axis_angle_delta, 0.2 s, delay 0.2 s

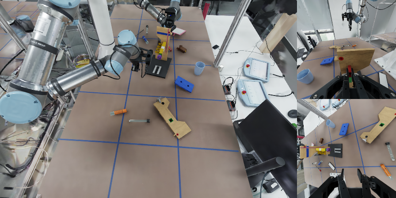R 316 -418 344, 10 44 -89, -20 -87 -45, 49. L 499 62 266, -21 -85 -49, -96 26 -4, 11. Camera 414 -1141 1008, -3 58 -82, 100 6 0

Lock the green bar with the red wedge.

right position: 0.0 0.0 0.0; gripper: 4.8
left position: 0.0 -0.1 -1.9; rotation: 0.30 0.90 0.31 1.6; gripper: 0.0
